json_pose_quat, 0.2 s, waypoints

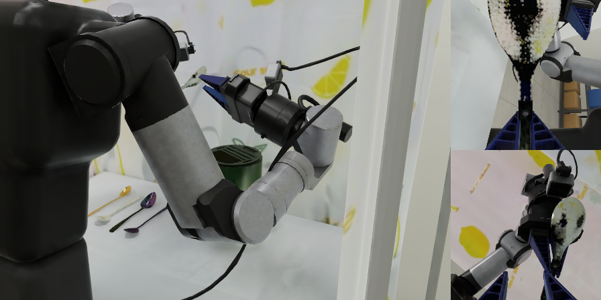R 348 -135 415, 21 93 31, 64 12 -76, 35. L 351 -36 376, -42 -81 -41, -52 -15 84, 11. Camera -531 -649 634, 83 44 -34, 47 -88 0
{"right": {"position": [0.348, -0.135, 0.415], "rotation": [0.737, -0.573, -0.122, -0.338], "gripper": 0.035}, "left": {"position": [0.351, -0.036, 0.376], "rotation": [0.545, 0.758, -0.357, -0.018], "gripper": 0.011}}

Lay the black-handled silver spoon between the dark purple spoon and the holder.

{"right": {"position": [0.339, -0.156, 0.411], "rotation": [0.734, -0.576, -0.118, -0.340], "gripper": 0.036}, "left": {"position": [0.357, -0.030, 0.355], "rotation": [0.514, 0.788, -0.339, -0.022], "gripper": 0.000}}
